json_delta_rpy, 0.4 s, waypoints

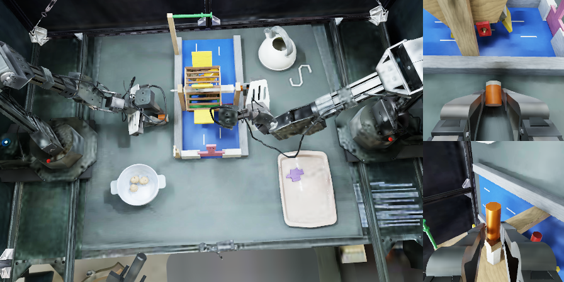R 114 -88 127, 79 26 -55, -58 1 -82, 16. L 89 170 14, -1 -74 -67, -100 2 0, 22. Camera -316 27 970, 32 -1 -95, -6 -100 -1

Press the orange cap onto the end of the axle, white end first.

{"right": {"position": {"x": -0.2, "y": -0.8, "z": 0.1}, "rotation": {"roll": 0.4, "pitch": 0.2, "yaw": -0.9}, "grip": 0.20}, "left": {"position": {"x": 0.1, "y": 2.0, "z": 16.0}, "rotation": {"roll": 0.1, "pitch": 0.1, "yaw": -0.1}, "grip": 0.15}}
